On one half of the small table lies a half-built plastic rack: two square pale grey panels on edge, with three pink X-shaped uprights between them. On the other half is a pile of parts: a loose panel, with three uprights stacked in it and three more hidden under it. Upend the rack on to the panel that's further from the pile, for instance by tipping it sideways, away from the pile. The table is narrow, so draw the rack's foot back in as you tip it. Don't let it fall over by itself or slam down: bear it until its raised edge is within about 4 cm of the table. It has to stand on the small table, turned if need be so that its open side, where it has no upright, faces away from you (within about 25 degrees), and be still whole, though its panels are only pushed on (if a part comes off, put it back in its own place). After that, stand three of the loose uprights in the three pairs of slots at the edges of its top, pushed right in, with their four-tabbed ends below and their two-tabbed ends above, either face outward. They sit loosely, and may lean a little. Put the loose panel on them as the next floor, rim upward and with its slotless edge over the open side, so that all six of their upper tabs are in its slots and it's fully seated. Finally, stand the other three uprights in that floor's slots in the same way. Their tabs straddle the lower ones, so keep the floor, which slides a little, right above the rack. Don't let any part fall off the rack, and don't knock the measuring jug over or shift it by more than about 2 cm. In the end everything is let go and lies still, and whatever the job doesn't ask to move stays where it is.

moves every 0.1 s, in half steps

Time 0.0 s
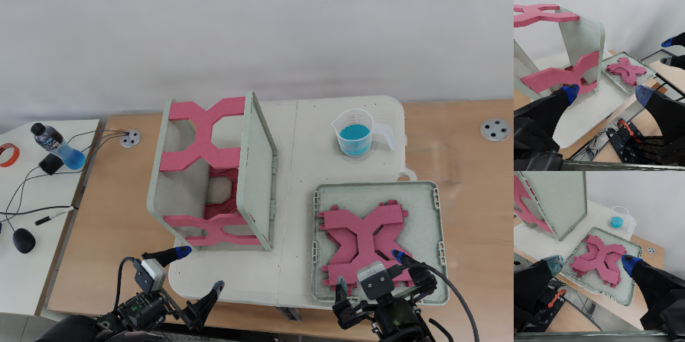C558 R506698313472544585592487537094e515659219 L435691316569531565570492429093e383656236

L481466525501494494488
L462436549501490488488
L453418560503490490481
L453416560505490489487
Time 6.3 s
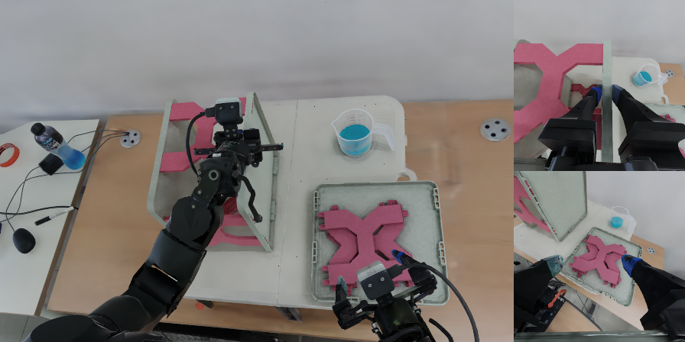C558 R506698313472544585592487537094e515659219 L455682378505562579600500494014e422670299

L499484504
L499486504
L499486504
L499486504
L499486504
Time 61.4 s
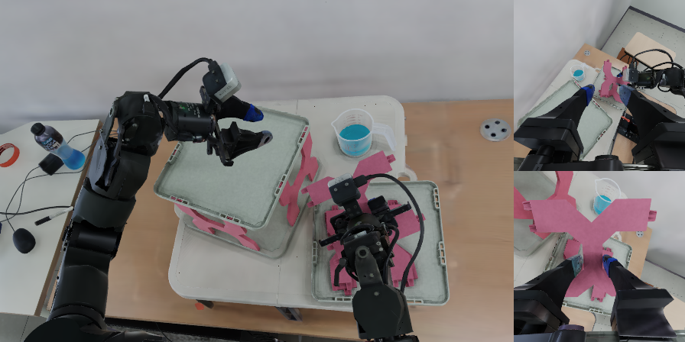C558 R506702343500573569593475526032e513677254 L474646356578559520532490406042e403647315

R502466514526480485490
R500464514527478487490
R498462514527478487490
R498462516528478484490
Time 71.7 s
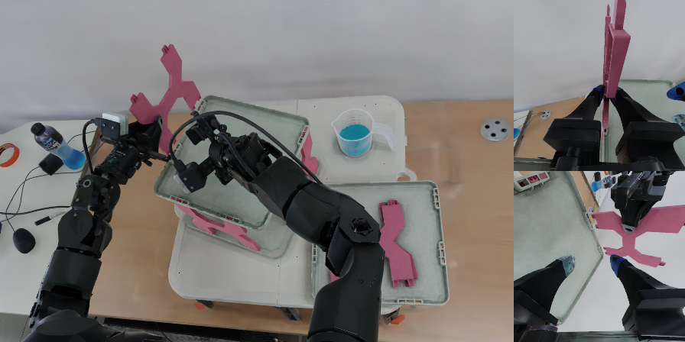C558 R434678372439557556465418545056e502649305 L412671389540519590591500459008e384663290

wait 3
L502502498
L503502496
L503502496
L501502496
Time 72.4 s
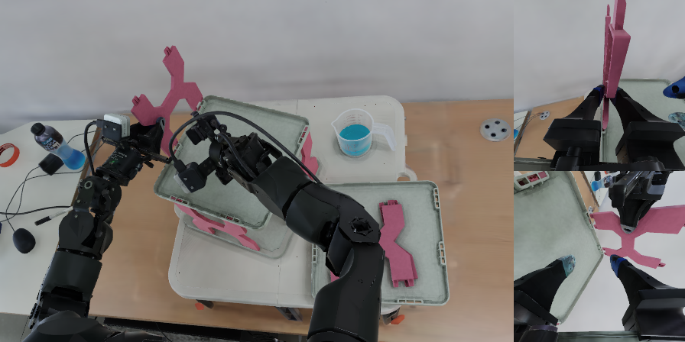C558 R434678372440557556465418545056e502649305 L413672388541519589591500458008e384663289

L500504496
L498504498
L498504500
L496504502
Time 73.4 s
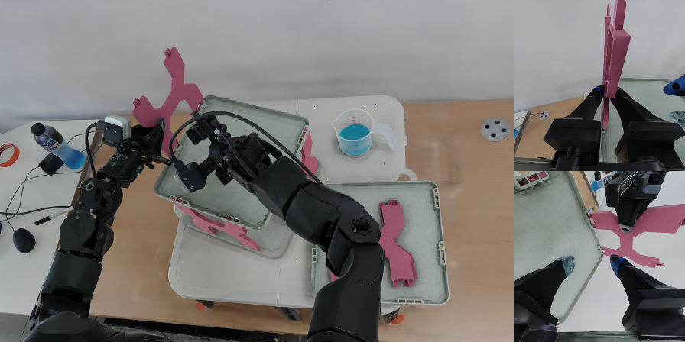C558 R434678372440557556465418545056e502649305 L412673388541518589591500458008e384663289

L498506500
L498508500
L500508500
L500510500
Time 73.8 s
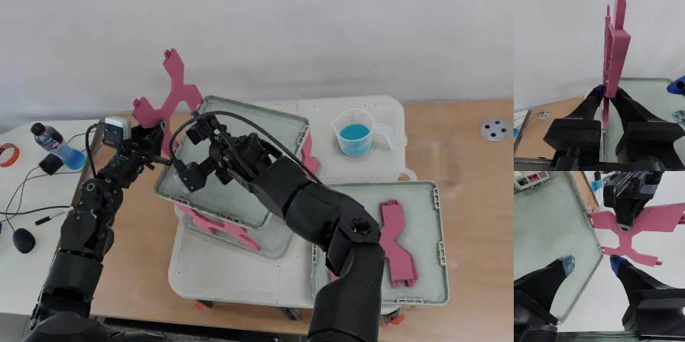C558 R434678372440557556465418545056e502649305 L412673388541518590591500459008e384664289

L500510500
L500510500
L500506500
hold
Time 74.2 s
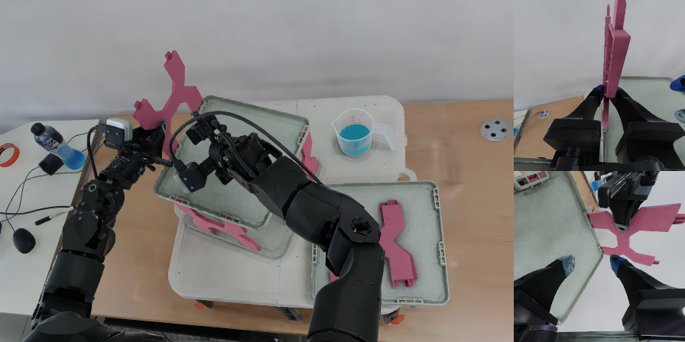C558 R434678372440557556465418545056e502649305 L412675388541518590591500459008e384664289

hold
hold
L502504498
L502506498
L500508500
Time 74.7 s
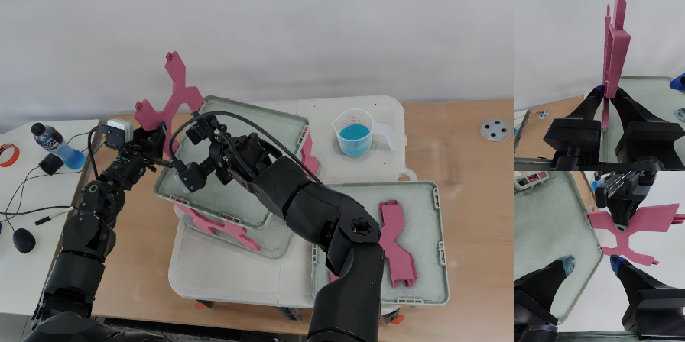C558 R434678372440557556465418545056e502649305 L412676388541518590591500459008e384664289

L500508500
L500510500
L500508500
L500506500498498500527
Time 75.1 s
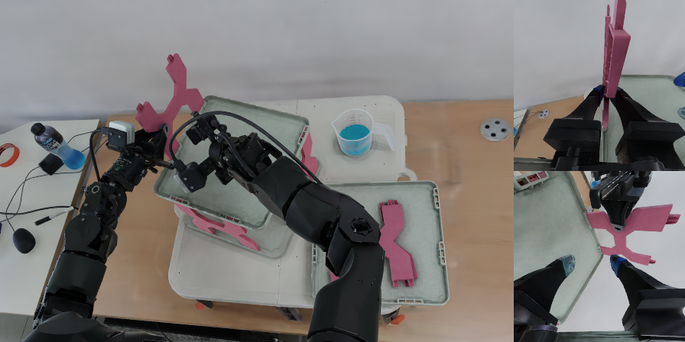C558 R434678372440557556465418545056e502649305 L412677388541518590591500459011e385664289

L500502500500498500527
L500500500500500500520
hold
hold
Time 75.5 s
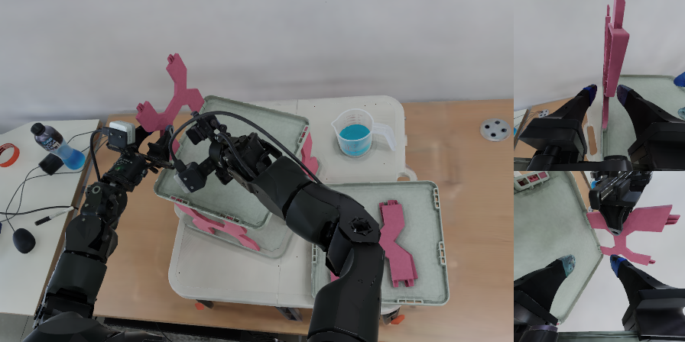C558 R434678372440557556465418545056e503650305 L412677388540518590591500459034e384664288

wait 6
R527502489494514503500 L489500479
R552506479489528507500 L481500460
R559510469485532512500 L469500441
R554510467485530512500 L454494437
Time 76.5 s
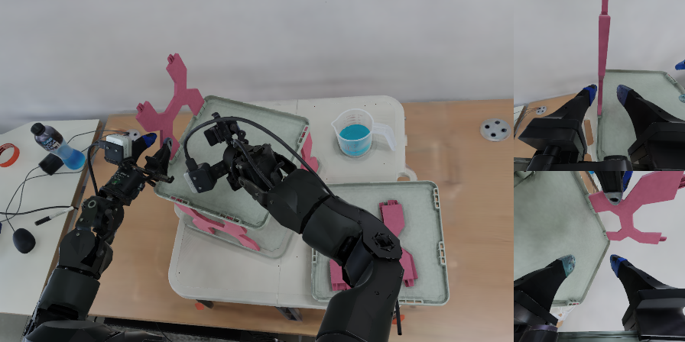C558 R444679369449558563479420556056e509654300 L411678379542518589591498458034e381664282

R533506476491518509500e534504484 L468494454
R537508477489520509500e538496485 L490490465498502500500
R554506477489528507500 L508482467495504493500
R561504472487532510500 L514478466495504493500
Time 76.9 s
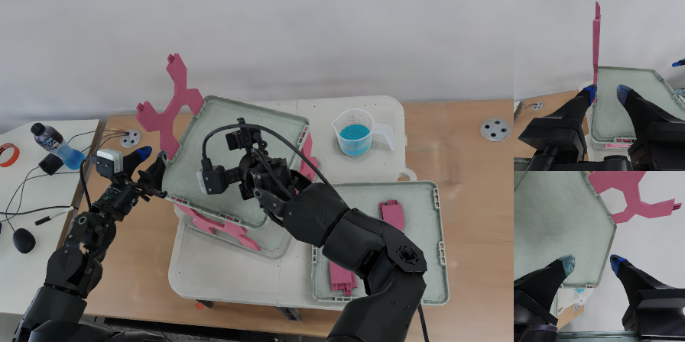C558 R453680365458561567495425565056e516656296 L411677372544518588590492457034e377663274

R559510469485532512500 L518480466493504495500
R559508469486532514500e537506469 L520478467493506493500
R561508468486534514500e538500469 L520478467495506493500
R565508470487534510500 L520480467495506493500
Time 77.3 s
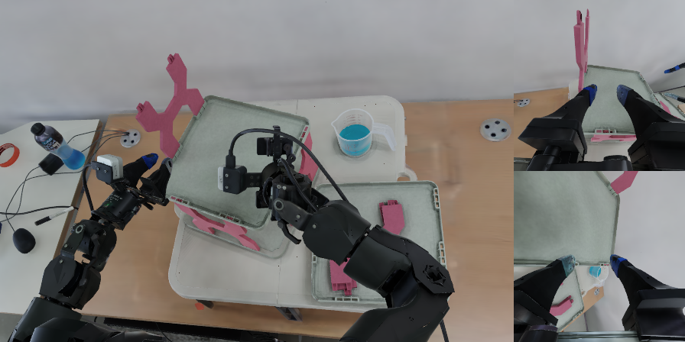C558 R464681361468564570516431571056e522658290 L416674366548519586588483455034e375662271

R559510469485532510500 L522480467493506493500
R561508470485532512500 L520480467495506495500
R559508471487532512500 L522478467495506495500
R558518467485534512500 L522482467493506493500
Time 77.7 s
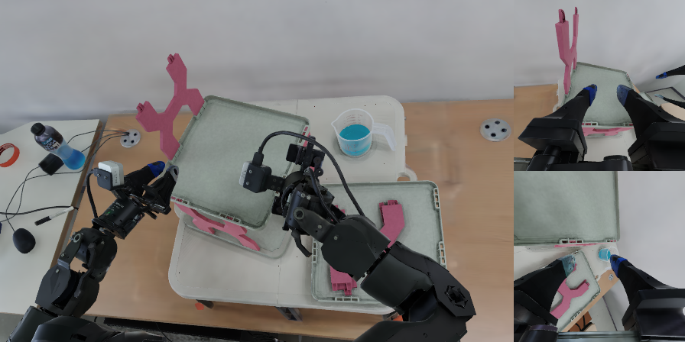C558 R478683354481570569541442570056e527659283 L422670358553519582583472452034e374660266

R554524465485532512500 L524480467495506493500
R554534463485532512500 L524482467495506493500
R552538461484532514500 L526482467493506493500
R547546458482532514500 L526480469493508493500
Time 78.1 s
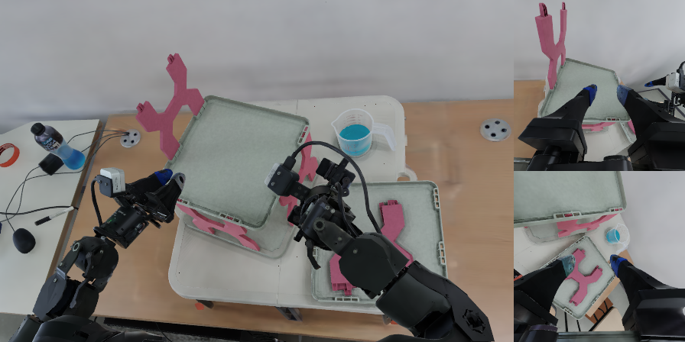C558 R489689348490576565561454564056e531661275 L427667352558518579579463451034e373660263

R547548458484532514500 L529478472495508493500e507508489
R527532472491518509500 L516488484e509512493
R529532472491518509505e502510468 L519484490497506494500
R534536468488526514505e502510464 L527482487495508493500
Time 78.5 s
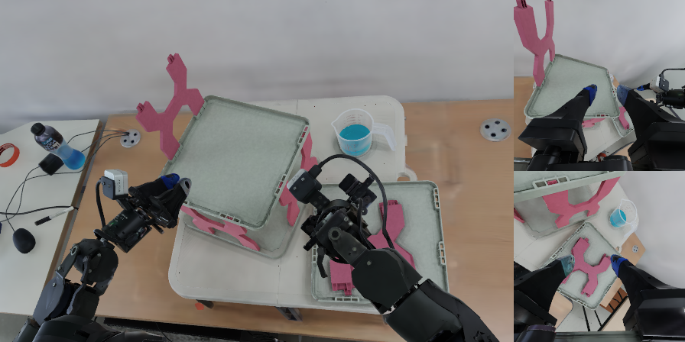C558 R496696342495580560575464555059e532662269 L432665348562520576575459449034e374661262

R527532472489520509500 L521482491499506494500
R529532474489520507500 L523480493498508496500e515518506
R538540467487526512500 L531480492495510495500e520524514
R531530474491520507500 L524476495501506492500
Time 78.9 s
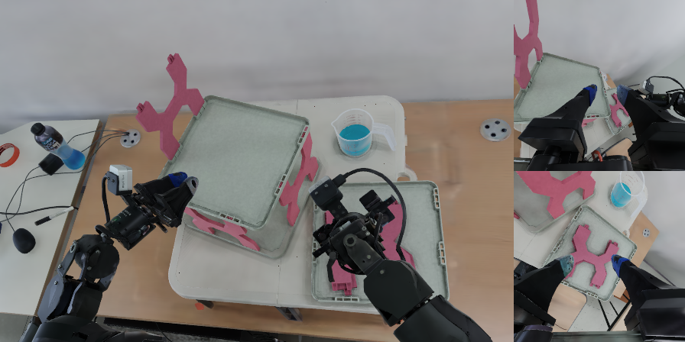C558 R501701338497584554584473547061e533662264 L436662347567520572572456446034e376663264

R533532472489520507500 L524478495499508494500
R538540467488526514500 L533478492495512493500
R533532476489520507500 L524480495498508496500e522522513
R533532474489520507500 L523482493498508496500e528526513
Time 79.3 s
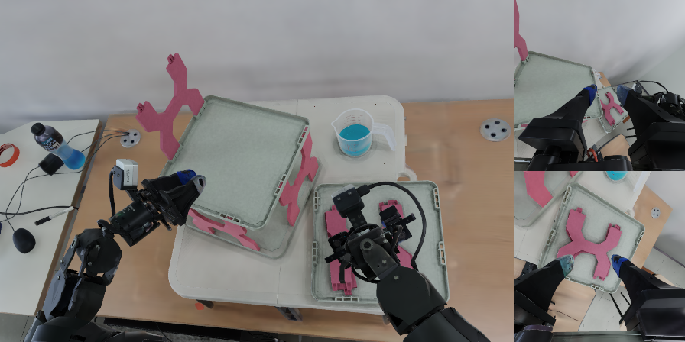C558 R508708332499588547592482534061e534662259 L442659345572520566566452443034e378665267

R537538469488528514500 L530472494497508492500
R533532472491520507500 L522476497499506494500
R529528474491518505505 L524482495499508494500
R527528476491520509505 L525484493497508494500e530524514
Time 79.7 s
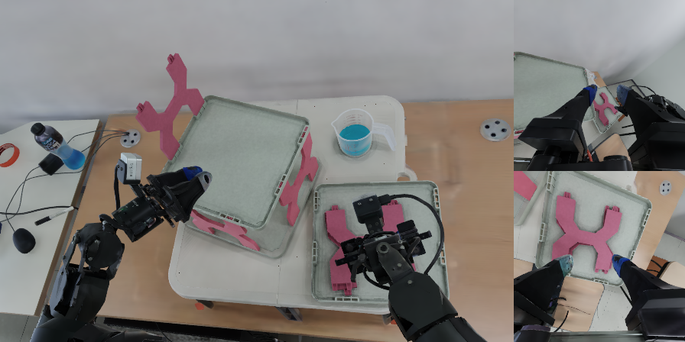C558 R514714327500591541597491521064e535661256 L446655344576519562562449440034e381668270

R531530476491520509500 L526482495497508494500e538528515
R520520483495512505500 L514484498499504494500
R516516486494510503500 L508486501
R515516488495510505500 L510488499500502496500
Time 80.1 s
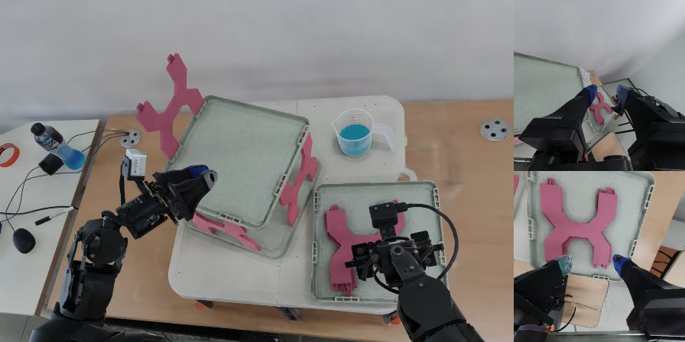C558 R518718324500593536599496512065e535661254 L449653344578518560559446439034e386671272

R517516488497512504500 L514486496e530518510
R515512488496510502500 L512490497498504496500e535520508
R511512489496508502500 L508488499
R511510491496506502500 L506488501502502498500
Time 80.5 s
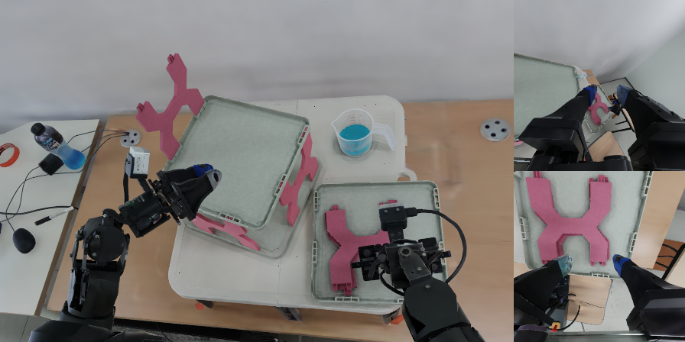C558 R520720322500594534600498506065e535661253 L451652343580518557556445438034e390673274

R511512491496506502500 L508492501
R511510493498506502500 L508492499500502498500e527512507
R507508493 L506496499e531516504
R503504496 L500492502
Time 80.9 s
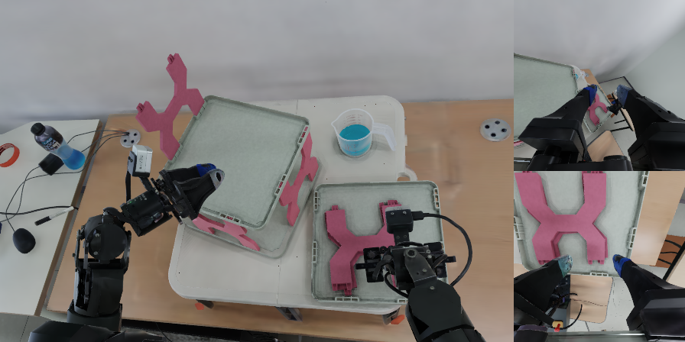C558 R522722321500595533600499503065e535661253 L452651342581518556555444438034e393675275

L498494502
hold
hold
hold
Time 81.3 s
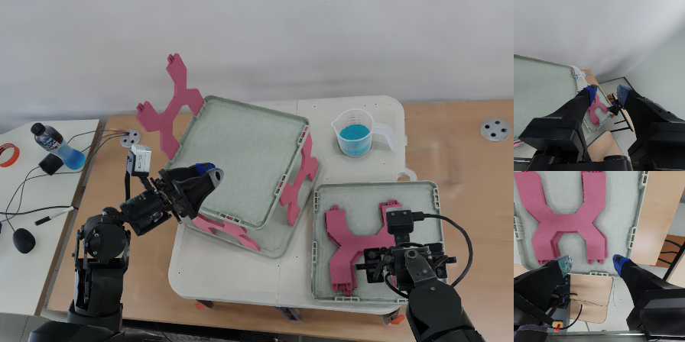C558 R522722321500594533600499503065e535661253 L452651343581518556555444438034e393675275

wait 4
R502524504498502502500
R503548506
R499552506
R495544505
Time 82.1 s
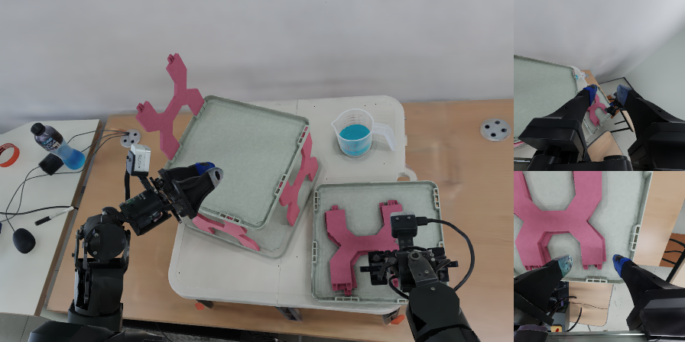C558 R524730321500595532600500501065e532664254 L452651343581517557555444438034e394675275

R497534504
R495530505
R494518503500500500460
R495506505500500500460
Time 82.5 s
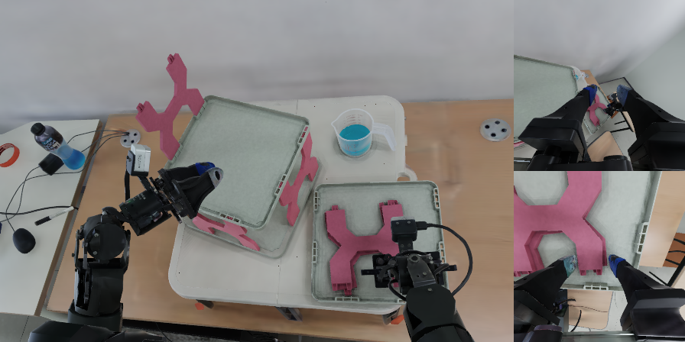C558 R524735321500595532600500501046e531666255 L452651343581517557555444438034e394675275

R495500507502500500460
R495500505502500500460
R493500505502498502460
R494500503500498502460
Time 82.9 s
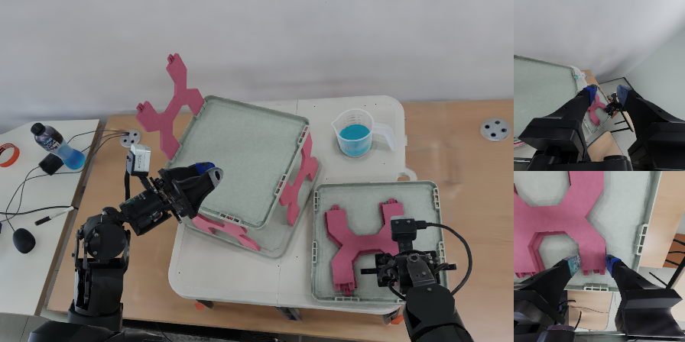C558 R524735322500595532600500501041e531666255 L452651343581517557555444438034e394675275

R496488500
R496476502
R496462502
R504454501
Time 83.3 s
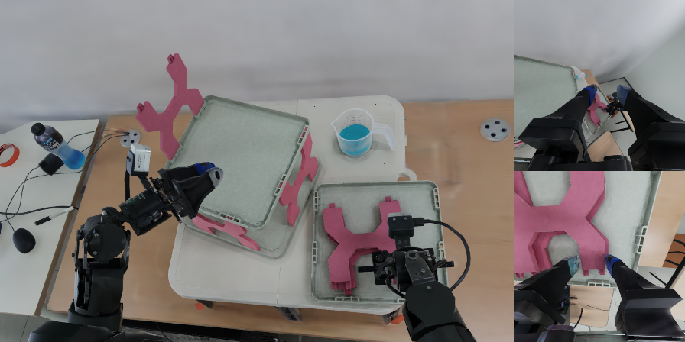C558 R523730322499595532600501502041e531665255 L452651343581517557555444438034e394675275

R504470501
R504488500
R501498496
hold
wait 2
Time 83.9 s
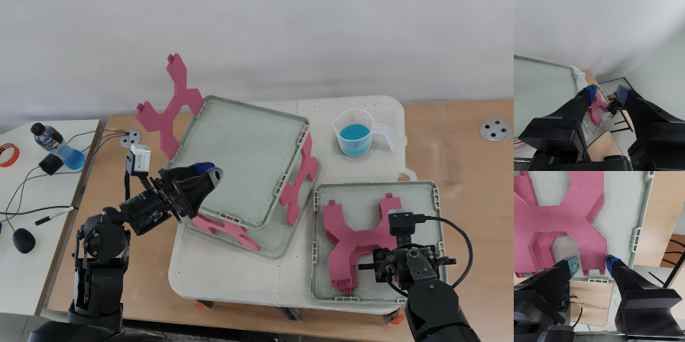C558 R523728322499595532600501502041e533664254 L452651343581517557555444438034e394675275

hold
hold
hold
R498468502504498500490
R497434506506498501490
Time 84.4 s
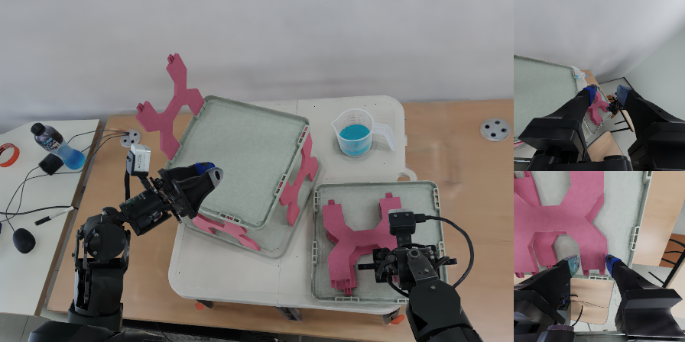C558 R523726322499595532600501502041e533663253 L452651343581517557555444438034e394675275

R491426523517492508490
R484438534526486513490
R480448533530484514490
R480448533530484516490
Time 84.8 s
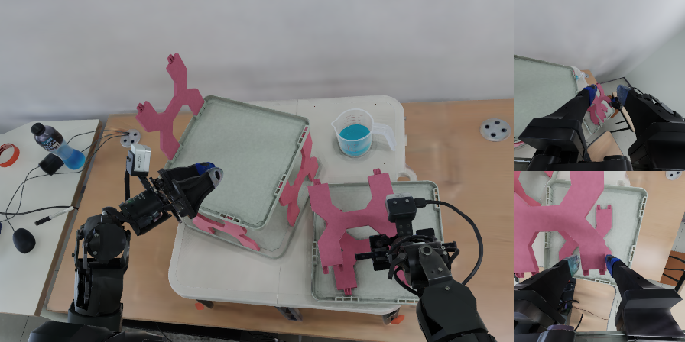C558 R519711328486587548599510512041e537658251 L452651343581517557555444438034e394675275

R480448533530482516490
R480448535530484514490
R476446537530484514490
R472444538530484516490
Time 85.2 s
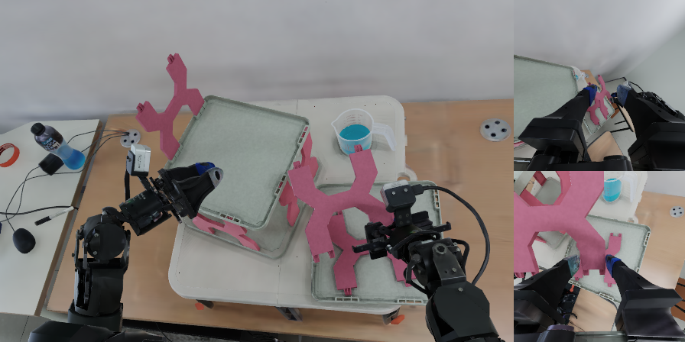C558 R514701334470573562595517527041e538657250 L452651343581517557555444438034e394675275

R467438542532484514490
R460432549532486514490
R446424555534486516490
R439418558534484516490
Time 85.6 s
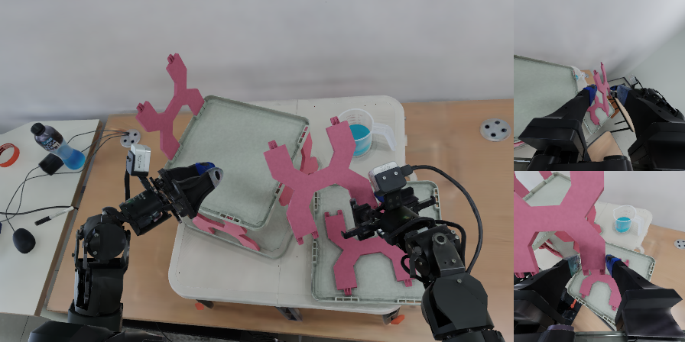C558 R507688343457555572590518540041e536659253 L452651343581517557555444438034e394675275

R433416559534484514490
R431414561536484514490
R431414559536484514490
R433414559534484514490
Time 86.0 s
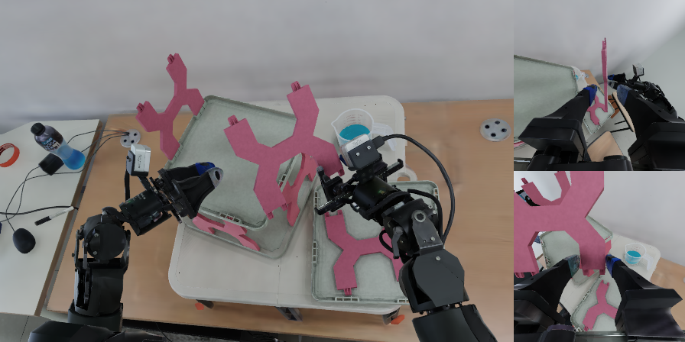C558 R494672354444533576583515554041e532664261 L452651343581517557555444438034e394675275

R458446537521490509490
R482478516509496505490
R497498504
R496498502
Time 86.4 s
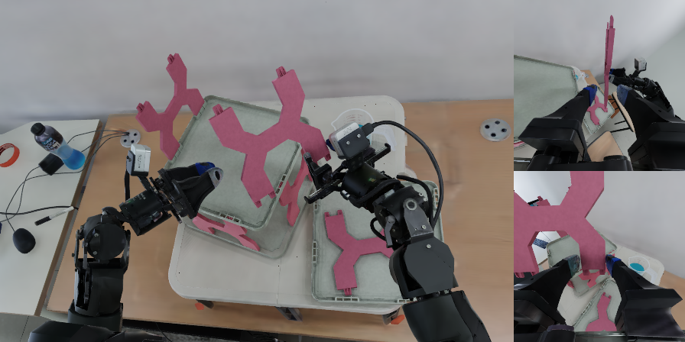C558 R490667357441527576581514557041e530665266 L452651343581517557555444438034e394675275

R496498502
R496498500
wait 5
L517504510
L532506518502500498500
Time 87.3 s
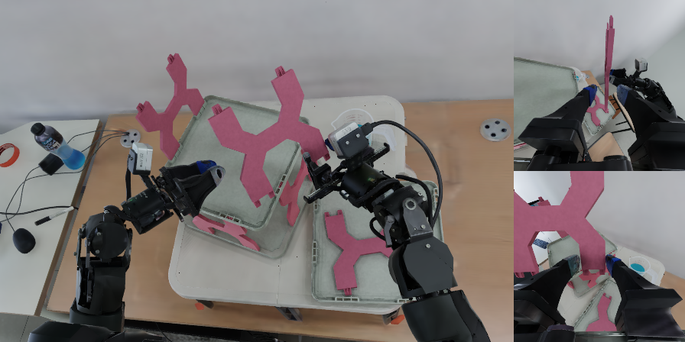C558 R490667357441527576581514557041e530665266 L454651344580517557556445438034e395675276

L543508521
L539510521500500496500
L526506513
L521508509
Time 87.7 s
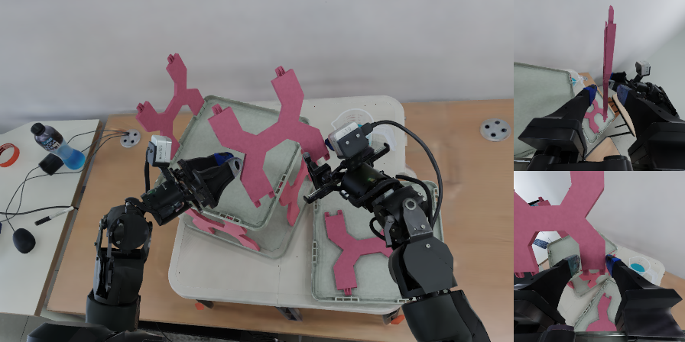C558 R490667357441526576581514557041e530665266 L460652347581515557555445437034e399676279

L520506514
L522506513
L515506508
L513506506
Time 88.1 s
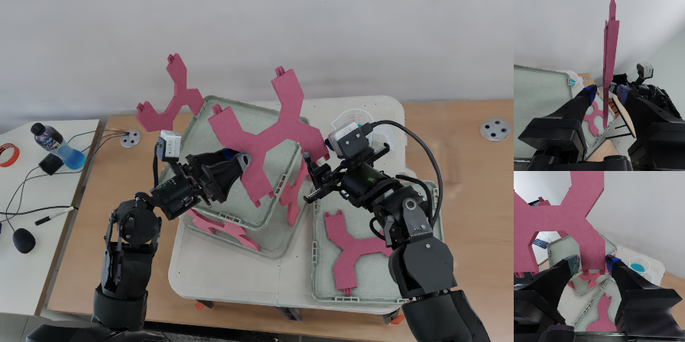C558 R490667357441526576581514557041e530665266 L463653349581515557555445437034e401676281

L513506508
L513504510
L513504510
L513504508
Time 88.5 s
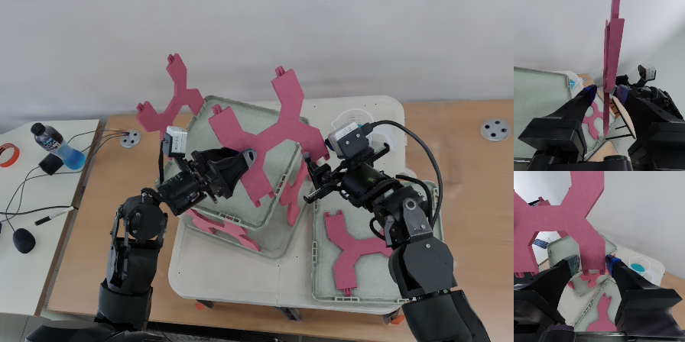C558 R490667357441526576581514557041e530665266 L465653351581515557555445437034e403676283

L509504505500500498466
L504504501500500498466
L502504500498500500481
L502504500498500500493
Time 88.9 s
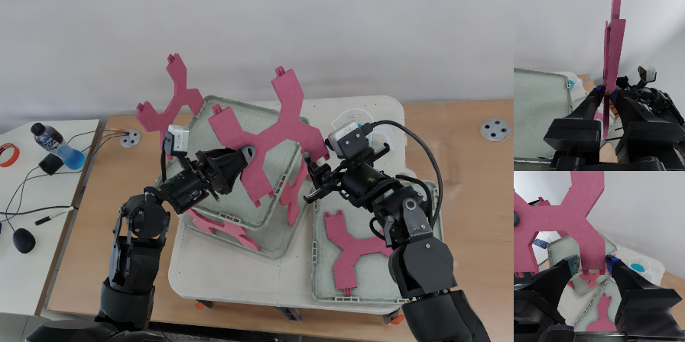C558 R490667357441526576581514557041e530665266 L466653352581514558554444437008e403676283

L502504500500500500493
L502504500500500500493
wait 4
R500500500500500500526
R500500500500500500526
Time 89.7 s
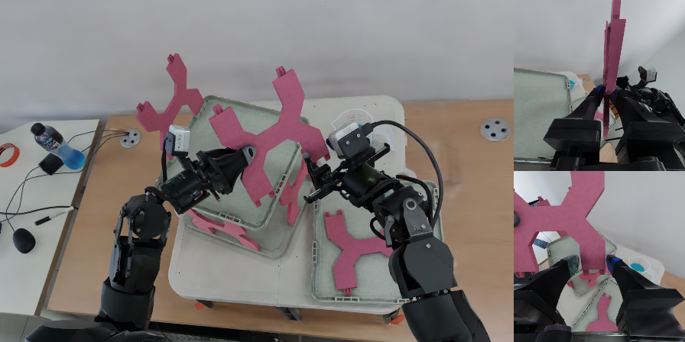C558 R490667357441527576581514557043e530665266 L466653352580514558555444437008e404676283

R500500500500500500522
R500500500500500500505
hold
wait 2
R505498493
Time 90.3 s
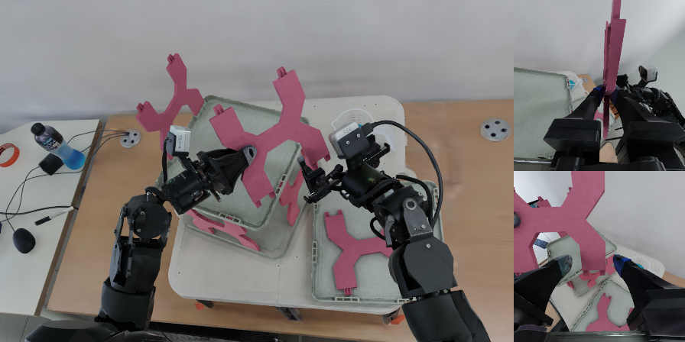C558 R490667357441527576581514557066e530665265 L466653352581514558555444437008e404676283

R510496487
R526494465
R542490448
R534496462
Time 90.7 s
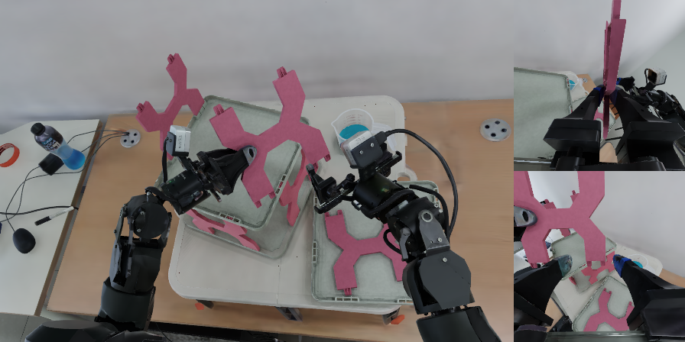C558 R495665351441525577581514557066e533663260 L466653352581514558555444437008e404677283

R517512476501498494500 L503508508509492507493
R508520483503496492500 L508516515518482516493
R503534490503496490500 L514520512520480518493
R500536498505496489500 L516518512520482516493
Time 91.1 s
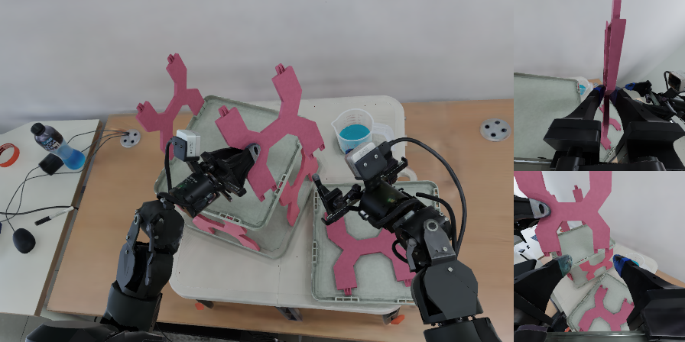C558 R496667348440526576580507560066e534662256 L467656355571514569567459439008e405677282

R496540500503496490500 L514516512522482515493
R492542499503494492500 L512520515522480517493
R492540501503494492500 L512522515520478518493
R492542503503496492500e503498506 L514522514520480518493
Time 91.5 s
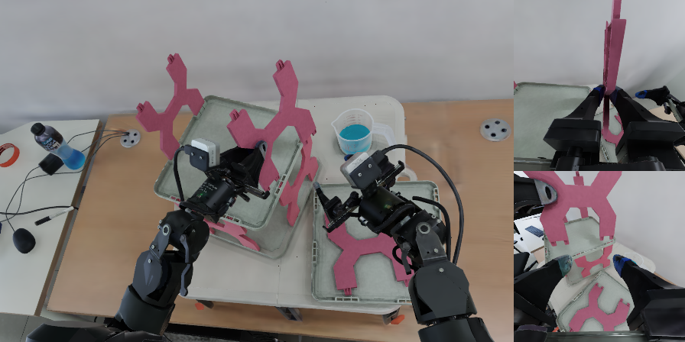C558 R495674348440527575578500563066e533664257 L468659358559510580579476444008e407678281

R490540503503496492500e505496507 L514522514520480518493
R494540501503494490500 L512522517520480518493
R496536502505494489500 L512526515518482516493
R494534503505496491500 L512528513516484514493
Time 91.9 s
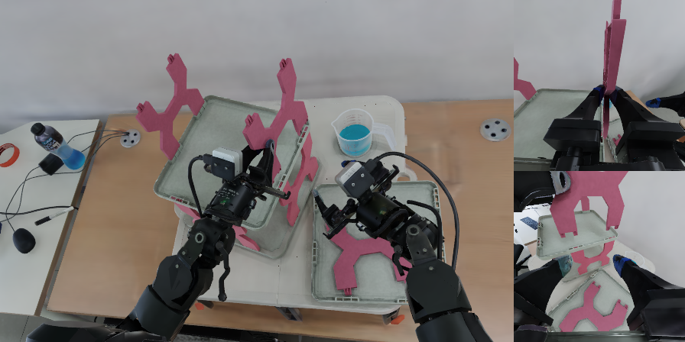C558 R493681349439528574575493565066e533664258 L470663361546504589589493454008e411679280

R494522503 L507520507509490509493e501498510
R498516502501498496500e509488509 L504516501504496503493e491496509
R498512502e513484508 L500514502
R502516500499498494500 L493520505503498506493
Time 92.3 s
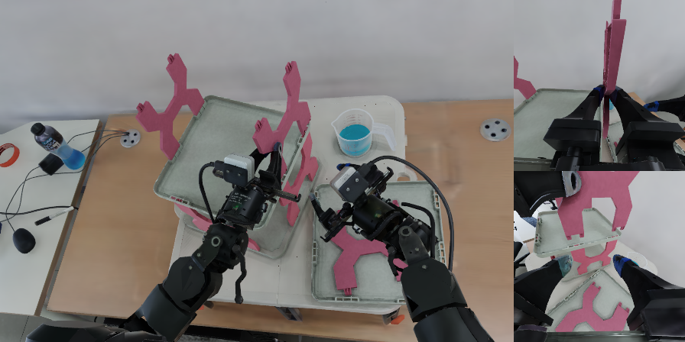C558 R491685349437528573574490567066e533663260 L473666362542501591591497458008e412679280

R504512500501498496500 L491522505501498506493
R504512500 L490520503
R502512502501500496500 L490522503
R500512500 L490522503
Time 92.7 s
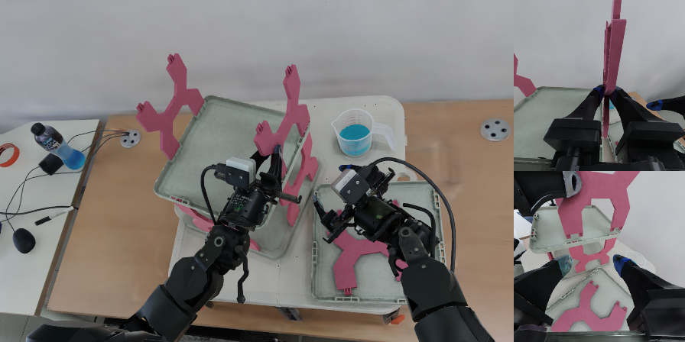C558 R492687350438528573573487567066e533663260 L472669362542501591591497458008e412679280

R498506500e509490507 L492514503
R500504500e509488507 L492508501
R504504500 L492504501
R506502501 L492504501
